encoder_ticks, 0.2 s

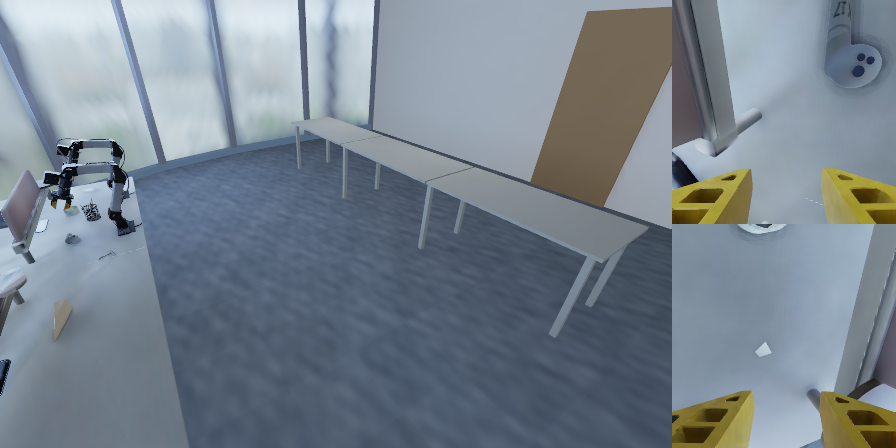R joints 10 66 76 -74 3 -87, 247 -278 246, 45 3 -89, 89 9 45, 33. L joints 10 67 77 -73 5 99, 260 344 250, 47 0 -88, -88 0 -47, 33. Camera -226 2663 1129, -47 -73 -51, -84 54 0
2157,2795,2915,1205,2080,1061,33,2159,2809,2928,1223,2101,3173,33

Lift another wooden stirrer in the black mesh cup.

2095,2785,2911,1217,2058,1026,33,2159,2809,2928,1223,2101,3173,33
